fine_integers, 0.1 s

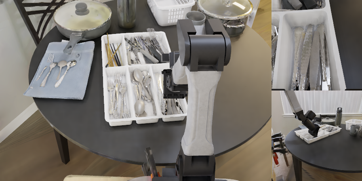R 402 29 26, 69 5 -73, 7 -100 -1, 22. Camera -354 125 819, 70 3 -71, 5 -100 0
40161,2866,2579,-28881,-912,-11486,2203

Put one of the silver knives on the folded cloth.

40470,3052,2363,-28892,-1033,-11350,2158
